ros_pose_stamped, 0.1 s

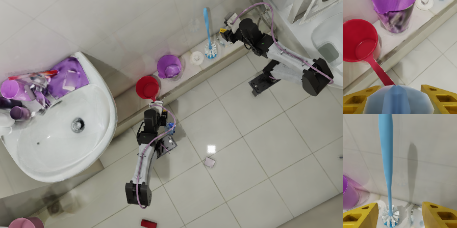R 304 -274 423, 84 21 -49, 25 -97 0, 44. L 163 217 298, 48 -42 -77, -65 -76 1, 38. Camera -105 62 1665, 16 8 -98, -53 -83 -16
right_pose: {position: {x: 0.3040, y: -0.2740, z: 0.4229}, orientation: {x: -0.857, y: -0.108, z: -0.500, w: 0.061}}
right_gripper: {position: 0.0435}
left_pose: {position: {x: 0.1631, y: 0.2169, z: 0.2982}, orientation: {x: 0.882, y: -0.326, z: 0.319, w: 0.122}}
left_gripper: {position: 0.0382}

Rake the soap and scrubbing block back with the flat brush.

right_pose: {position: {x: 0.3040, y: -0.2740, z: 0.4228}, orientation: {x: -0.857, y: -0.108, z: -0.501, w: 0.061}}
right_gripper: {position: 0.0447}
left_pose: {position: {x: 0.1598, y: 0.2176, z: 0.2937}, orientation: {x: 0.885, y: -0.330, z: 0.305, w: 0.124}}
left_gripper: {position: 0.0000}
